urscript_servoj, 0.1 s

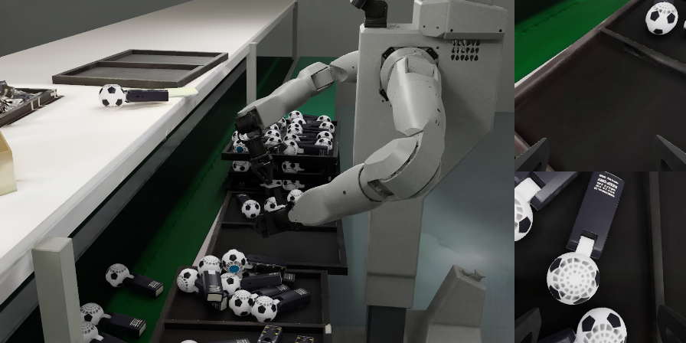R joints -64 -50 88 105 2 39 82, 419 -126 146, -40 16 -90, 0 99 17, 82. L joints 14 82 -63 -124 51 -3 -3, 384 210 130, 56 -65 -50, -76 -65 -1, 74. Camera 195 1792 880, 13 -93 -34, -99 -14 0
servoj([-1.1178, -0.8808, 1.5293, 1.8400, 0.0282, 0.6813, 1.4260]) # right
rq_move(22) # right
servoj([0.2360, 1.4344, -1.0967, -2.1700, 0.8970, -0.0502, -0.0456]) # left
rq_move(46) # left

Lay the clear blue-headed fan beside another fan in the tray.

halt
